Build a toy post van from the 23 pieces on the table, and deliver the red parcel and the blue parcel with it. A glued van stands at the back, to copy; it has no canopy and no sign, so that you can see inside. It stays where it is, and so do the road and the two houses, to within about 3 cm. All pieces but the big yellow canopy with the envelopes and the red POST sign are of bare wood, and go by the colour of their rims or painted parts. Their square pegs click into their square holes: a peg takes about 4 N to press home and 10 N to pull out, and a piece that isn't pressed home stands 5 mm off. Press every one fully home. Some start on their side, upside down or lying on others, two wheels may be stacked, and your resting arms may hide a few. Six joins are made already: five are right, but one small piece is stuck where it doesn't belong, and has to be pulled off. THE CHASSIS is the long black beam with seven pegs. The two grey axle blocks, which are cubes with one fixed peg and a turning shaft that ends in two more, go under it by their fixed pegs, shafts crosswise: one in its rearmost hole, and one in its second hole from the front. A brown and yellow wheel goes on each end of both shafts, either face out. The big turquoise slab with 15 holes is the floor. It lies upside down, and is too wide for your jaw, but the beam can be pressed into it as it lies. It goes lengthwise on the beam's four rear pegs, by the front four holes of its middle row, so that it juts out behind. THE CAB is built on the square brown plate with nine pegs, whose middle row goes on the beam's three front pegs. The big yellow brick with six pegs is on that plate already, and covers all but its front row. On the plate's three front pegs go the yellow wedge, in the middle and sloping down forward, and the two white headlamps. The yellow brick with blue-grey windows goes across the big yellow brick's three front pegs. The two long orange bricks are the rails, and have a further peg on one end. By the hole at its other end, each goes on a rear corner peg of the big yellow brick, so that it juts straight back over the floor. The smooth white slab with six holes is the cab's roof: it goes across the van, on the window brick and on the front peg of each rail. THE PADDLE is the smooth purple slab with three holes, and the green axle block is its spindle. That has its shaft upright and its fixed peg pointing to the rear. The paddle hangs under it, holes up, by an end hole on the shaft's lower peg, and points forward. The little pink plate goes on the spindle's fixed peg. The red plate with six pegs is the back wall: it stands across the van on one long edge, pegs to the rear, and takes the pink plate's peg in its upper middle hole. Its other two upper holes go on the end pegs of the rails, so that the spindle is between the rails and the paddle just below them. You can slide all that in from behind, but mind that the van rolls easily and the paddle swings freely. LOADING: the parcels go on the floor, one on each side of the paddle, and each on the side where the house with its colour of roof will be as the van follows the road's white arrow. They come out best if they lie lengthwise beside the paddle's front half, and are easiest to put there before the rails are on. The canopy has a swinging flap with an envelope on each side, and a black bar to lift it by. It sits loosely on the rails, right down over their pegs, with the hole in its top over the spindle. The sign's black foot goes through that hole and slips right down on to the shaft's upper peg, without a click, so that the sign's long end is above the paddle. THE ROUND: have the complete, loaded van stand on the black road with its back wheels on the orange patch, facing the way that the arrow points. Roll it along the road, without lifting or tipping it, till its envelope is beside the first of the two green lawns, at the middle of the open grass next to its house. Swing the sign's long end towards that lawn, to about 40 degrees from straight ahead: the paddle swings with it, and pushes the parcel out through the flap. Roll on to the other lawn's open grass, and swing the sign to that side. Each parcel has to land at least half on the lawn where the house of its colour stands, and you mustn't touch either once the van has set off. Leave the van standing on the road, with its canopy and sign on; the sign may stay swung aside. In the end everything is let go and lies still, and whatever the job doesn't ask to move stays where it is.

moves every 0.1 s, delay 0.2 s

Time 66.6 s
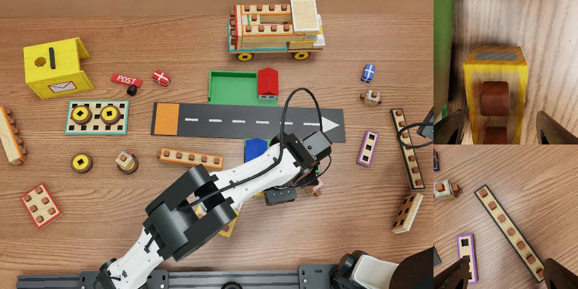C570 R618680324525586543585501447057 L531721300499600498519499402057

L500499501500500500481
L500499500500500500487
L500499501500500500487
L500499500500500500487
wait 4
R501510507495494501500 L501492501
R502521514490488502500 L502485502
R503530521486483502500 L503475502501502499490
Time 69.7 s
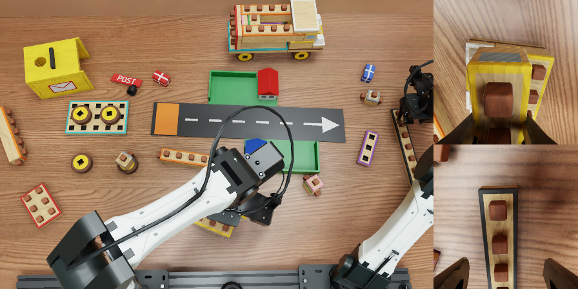C570 R623714343499600502600501504057 L502701285497600498471497404031

R495502502499497500500 L494503499502505497490
R497502501 L494502499502505497490
R499502500 L493502499501504498490
R500502499 L494501500501504498490
L496500500501503498490
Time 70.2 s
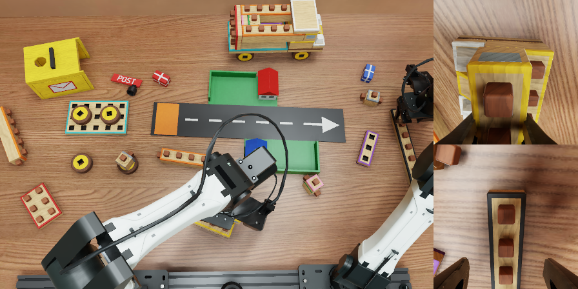C570 R621715344499600502600500507057 L499704285498600498465497406031

L497498500502502497490
L499496501502501497490
L498495501502501498490
L499495501
L499495501
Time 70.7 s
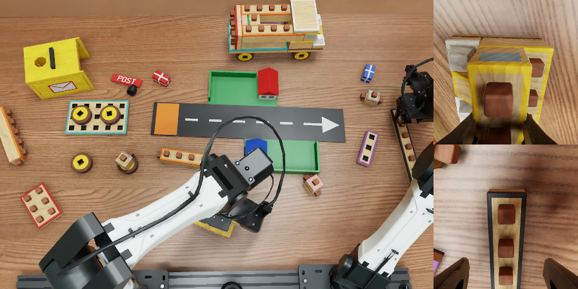C570 R621715344499600501600500507057 L499705285498600498464497407031

L499496501
L499498501
hold
hold
hold
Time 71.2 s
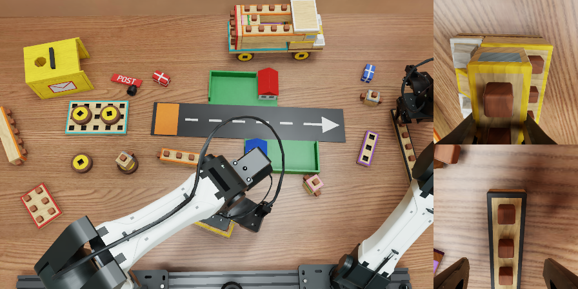C570 R621715344499600501600501507057 L498704285499600499463499407031

hold
L499502502
L498504505500501499490
L498503504
L499502501
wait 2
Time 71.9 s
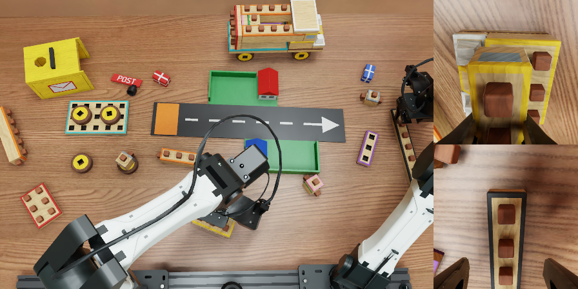C570 R621715344499600501600501507057 L498705286500600500463500407031

hold
L500502499
L499503499499501500490
L499503498
L500503499
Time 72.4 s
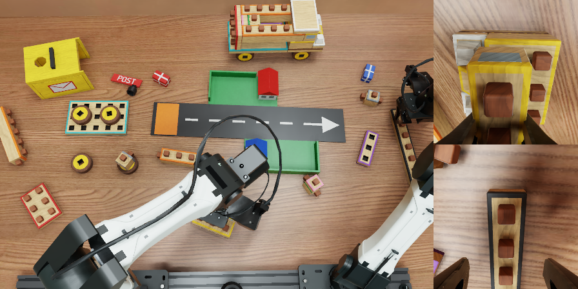C570 R621715344499600501600501507057 L498705286500600500462500408031

L500503499
L500502499
L500502499
L501502499
L501503499
